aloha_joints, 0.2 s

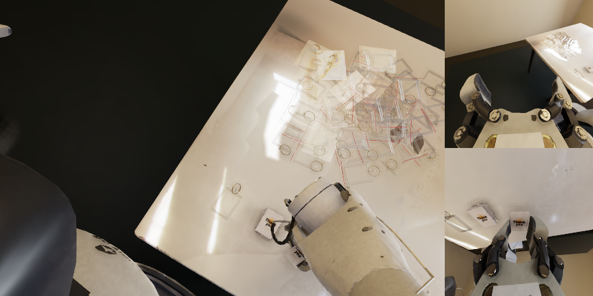R joints -129 69 107 -114 92 35 26, 352 -212 45, 0 0 -100, -27 -96 0, 32. L joints 101 -57 -153 -121 2 -30 -80, 354 458 309, 90 -34 -28, -35 -94 2, 126. Camera 115 -188 962, 33 23 -92, 57 -82 0
[1.768, -0.989, -2.669, -2.106, 0.040, -0.520, -1.403, 1.00, -2.258, 1.196, 1.870, -1.997, 1.600, 0.610, 0.448, 0.26]

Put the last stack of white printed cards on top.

[1.768, -0.989, -2.669, -2.106, 0.040, -0.520, -1.403, 1.00, -2.307, 1.281, 1.942, -1.940, 1.522, 0.565, 0.533, 0.16]
